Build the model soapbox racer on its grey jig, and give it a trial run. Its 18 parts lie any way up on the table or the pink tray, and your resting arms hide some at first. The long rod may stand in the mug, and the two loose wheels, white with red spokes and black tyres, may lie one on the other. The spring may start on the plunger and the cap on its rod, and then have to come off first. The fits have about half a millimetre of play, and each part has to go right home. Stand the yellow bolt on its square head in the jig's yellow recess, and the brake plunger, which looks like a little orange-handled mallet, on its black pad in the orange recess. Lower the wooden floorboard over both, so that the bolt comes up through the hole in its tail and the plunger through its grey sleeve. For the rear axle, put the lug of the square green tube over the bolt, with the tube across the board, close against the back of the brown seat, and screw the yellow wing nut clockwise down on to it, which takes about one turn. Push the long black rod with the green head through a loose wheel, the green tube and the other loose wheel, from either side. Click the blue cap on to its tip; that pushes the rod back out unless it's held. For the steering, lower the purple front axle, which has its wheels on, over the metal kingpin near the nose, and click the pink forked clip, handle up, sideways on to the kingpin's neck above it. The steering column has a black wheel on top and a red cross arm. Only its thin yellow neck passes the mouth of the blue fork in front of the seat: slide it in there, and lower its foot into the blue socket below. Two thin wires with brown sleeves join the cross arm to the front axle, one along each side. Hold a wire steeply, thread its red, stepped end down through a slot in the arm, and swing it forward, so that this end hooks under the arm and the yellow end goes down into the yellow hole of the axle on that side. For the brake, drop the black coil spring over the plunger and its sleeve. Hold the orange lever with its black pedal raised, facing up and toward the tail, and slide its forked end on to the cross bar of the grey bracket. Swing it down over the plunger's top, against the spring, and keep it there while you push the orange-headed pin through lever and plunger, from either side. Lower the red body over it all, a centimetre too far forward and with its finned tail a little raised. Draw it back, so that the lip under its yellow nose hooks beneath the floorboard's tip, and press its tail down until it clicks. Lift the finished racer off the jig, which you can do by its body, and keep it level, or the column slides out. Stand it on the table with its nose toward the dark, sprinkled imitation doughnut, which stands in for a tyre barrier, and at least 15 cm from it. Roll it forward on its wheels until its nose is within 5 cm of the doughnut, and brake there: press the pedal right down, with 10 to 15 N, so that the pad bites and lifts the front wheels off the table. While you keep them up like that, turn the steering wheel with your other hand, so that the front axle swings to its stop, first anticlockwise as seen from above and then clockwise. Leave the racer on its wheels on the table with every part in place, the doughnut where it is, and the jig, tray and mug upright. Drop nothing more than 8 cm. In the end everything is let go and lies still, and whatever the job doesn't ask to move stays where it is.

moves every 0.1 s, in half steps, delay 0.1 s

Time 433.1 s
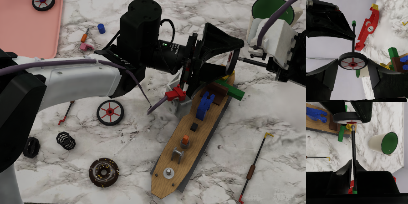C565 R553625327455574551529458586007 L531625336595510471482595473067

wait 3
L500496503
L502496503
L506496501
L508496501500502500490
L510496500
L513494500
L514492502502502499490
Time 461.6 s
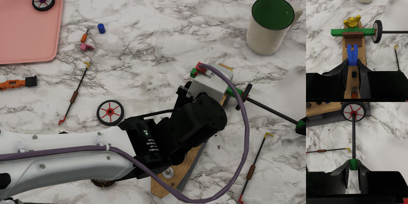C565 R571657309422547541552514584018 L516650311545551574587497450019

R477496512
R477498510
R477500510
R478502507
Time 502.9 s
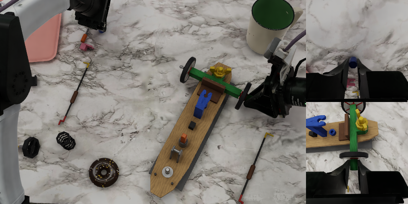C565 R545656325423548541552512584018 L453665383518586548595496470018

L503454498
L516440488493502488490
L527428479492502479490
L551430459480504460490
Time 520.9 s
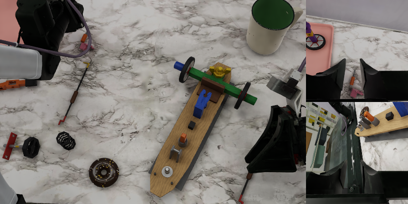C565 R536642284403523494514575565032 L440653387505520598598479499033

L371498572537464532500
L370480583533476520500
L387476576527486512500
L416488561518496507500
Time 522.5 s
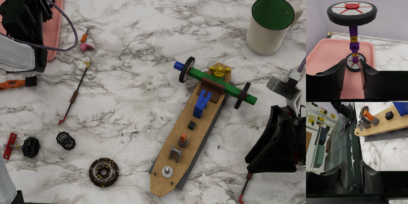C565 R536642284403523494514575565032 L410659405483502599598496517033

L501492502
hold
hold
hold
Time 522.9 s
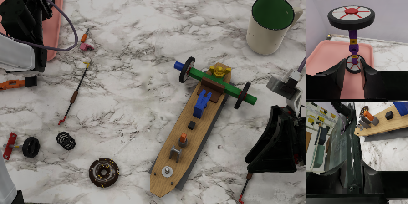C565 R536642284403523494514575565032 L410658405484500599599495516033

hold
L501506504
L500510510
L499518518
L500526523498502501500
L500530520
L499528516
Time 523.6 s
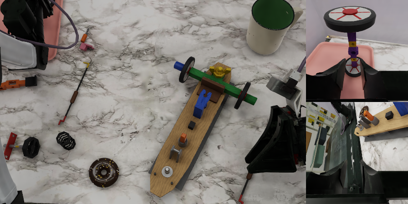C565 R536642284403523494514575565032 L410659408484498599599496516033

L497524512
L497520512
L497520512
L497524510
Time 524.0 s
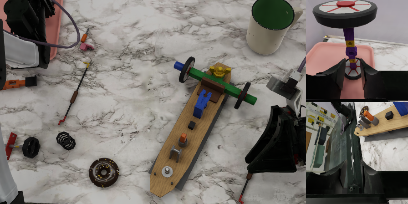C565 R536642284403523494514575565032 L410661411485498599599496515033

L496526508
L495524506
L496520505
L497516502
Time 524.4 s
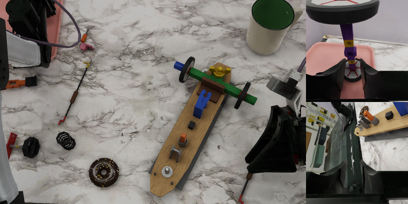C565 R536642284403523494514575565032 L410663412485498599599496515033

L497516500
L497518500
L497518500494500499500
L499518498
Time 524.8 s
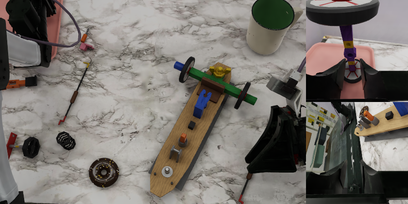C565 R536642284403523494514575565032 L410663413485497599599496515033

L499514498
L499510498
L500504500
hold
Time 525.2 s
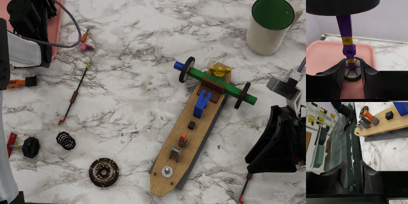C565 R536642284403523494514575565032 L410665413485499599599496515033

hold
L500498500500500500473
L500498500500500500473
L500498500500500500482
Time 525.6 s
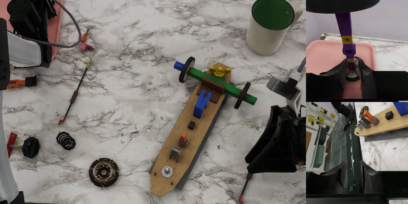C565 R536642284403523494514575565032 L410665412485500599599496515019

L500498500500500500493
L500498500500500500493
L500498500500500500493
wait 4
L500490500
L500484500
L500468500
L500450500
L499424498
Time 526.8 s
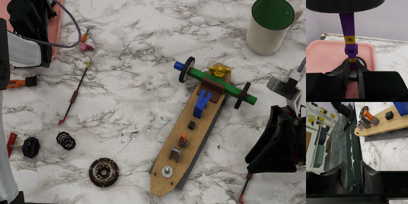C565 R536642284403523494514575565032 L410665412485500599599496515014

L500398497
L502364496
L502340493508500501490
L516342475505508506490
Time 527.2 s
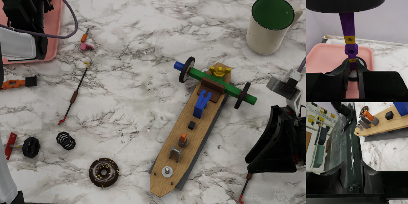C565 R536642284403523494514575565032 L410657413485504599599496515014

L530356457500514513490
L552394423486526525490
L567424399479536536490
L591458371472548546490
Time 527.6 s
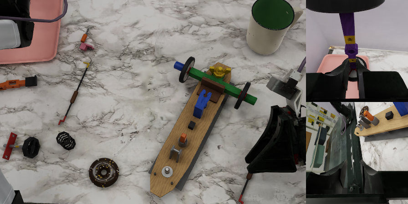C565 R536642284403523494514575565032 L412638407491505599600502509014

L607476359467558553490
L614488349465564557490
L614494346465566559490
L611500341465566559490
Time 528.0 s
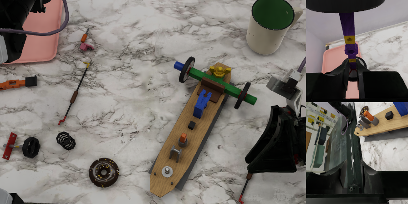C565 R536642284403523494514575565032 L424632386513522597595524482014

L608512338463566561490
L605524333459566561490
L599534330456564561490
L594540326454562562490
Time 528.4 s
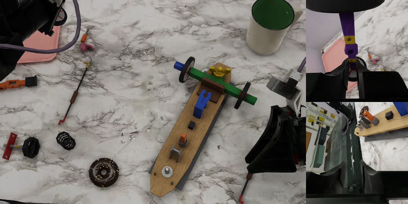C565 R536642284403523494514575565032 L438627365533542584575542449014

L589542322453562563490
L583534324454560565490
L573518332458558564490
L567506334463556563490
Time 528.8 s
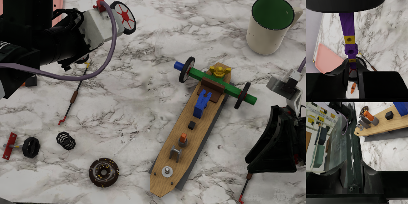C565 R536642284403523494514575565032 L454629342543569558540544419014

L560506334463554563490
L555506333464552565490
L551510336462550566490
L547522339460550570490
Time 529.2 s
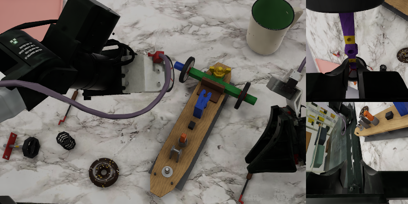C565 R536642284403523494514575565032 L470625321537587532499535406014

L542524340460548570490
L528532358465540564490
L520536374471534557490
L500550410478522547490
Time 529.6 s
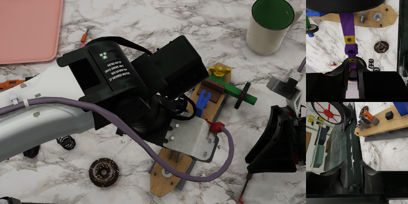C565 R536642284403523494514575565032 L484626300517598508463514408014

L492560436485514536490
L483566465491504524490
L480570480494500515490
L478572487497498512490
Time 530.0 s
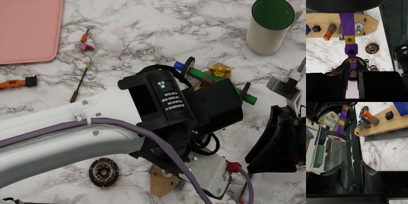C565 R536642284403523494514575565032 L487633293503600500453501412014

L486566491496496508490
L491550494499496506490
L494540495
L490528493
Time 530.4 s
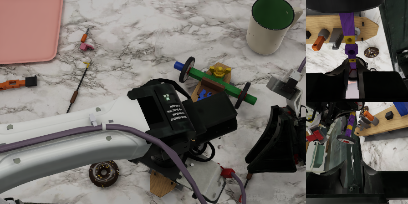C565 R536642284403523494514575565032 L486641292501600499453500412014

L487522492498498507490
L483520490498498507490
L480518490497498510490
L480518490497498510490
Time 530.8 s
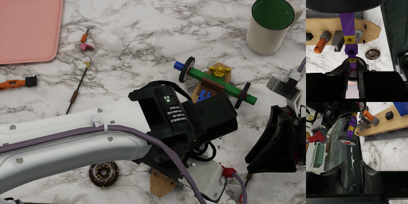C565 R536642284403523494514575565032 L487642292502600500454501411014

L480516490497498510490
L480516490497498510490
L487510492498498507490
L492504496
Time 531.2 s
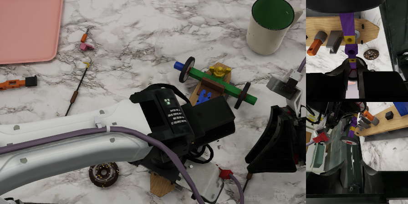C565 R536642284403523494514575565032 L486643292500600499454499411014

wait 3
L497500500
hold
L497502500
L497504500
L499506498497500500490
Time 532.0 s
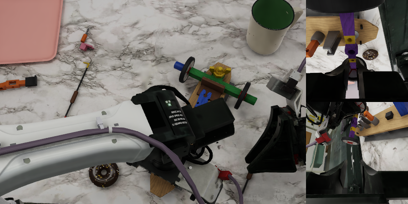C565 R536642284403523494514575565032 L485644291499600498455498411014

L500506500
L503506500
L503506500
L503506500
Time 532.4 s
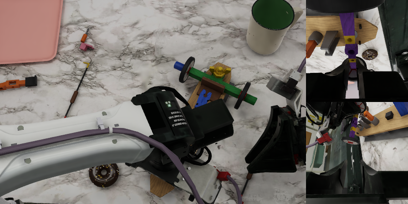C565 R536642284403523494514575565032 L484644291498600498455497411014

L504504499
L504504499
L504502499
L503502500
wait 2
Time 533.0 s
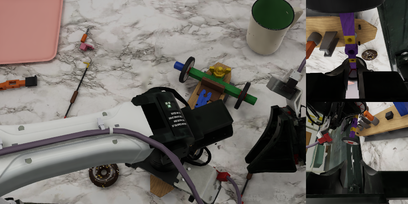C565 R536642284403523494514575565032 L485645291498600497455497411014

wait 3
L500500500
hold
L502500499
L503500498
L504500499
L506500501
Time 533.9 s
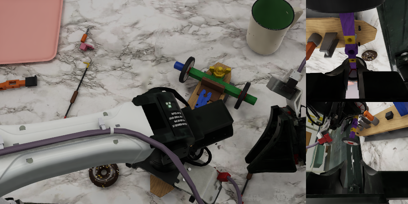C565 R536642284403523494514575565032 L485645290498600497455496411014

L506498501
L506496501
L506494501
L506494501
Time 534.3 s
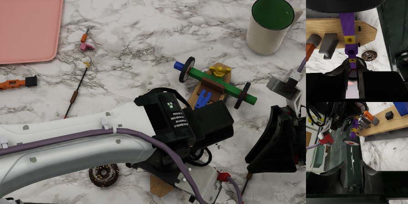C565 R536642284403523494514575565032 L485646290498600496455496411014

L506494501
L506494501
L506494501
L508494501
L508494501
L508496501
L504498499
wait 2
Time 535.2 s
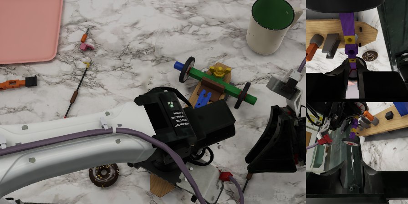C565 R536642284403523494514575565032 L486645291499600497455497411014

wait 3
L498500501
L498502501
L497504502
L495506504500500503490
L495508504
L495510504
L495512504498500504490
L495512504
L495516504
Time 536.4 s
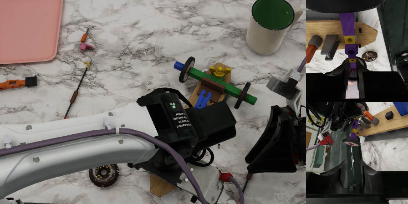C565 R536642284403523494514575565032 L486646290498600496455496411014

L495520504496500501490
L495524504
L495530504
L496534501
L494536499
L497534500
L497530500
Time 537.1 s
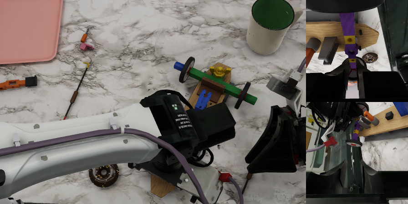C565 R536642284403523494514575565032 L486648291497600496455495411014

L497528500
L497526500
L497522500
L497518500
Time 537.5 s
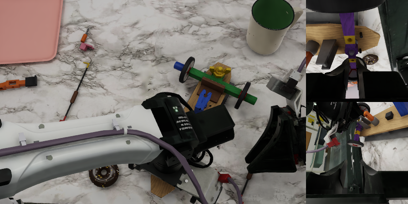C565 R536642284403523494514575565032 L486650290497600496455495411014

L497516500
L497516500
L497514500
L497508500
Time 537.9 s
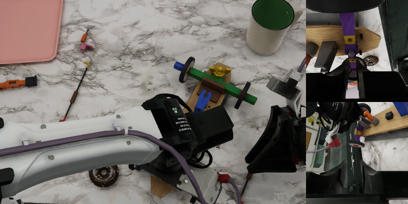C565 R536642284403523494514575565032 L486652290497600496455495411014

L497504500
hold
hold
L497502500
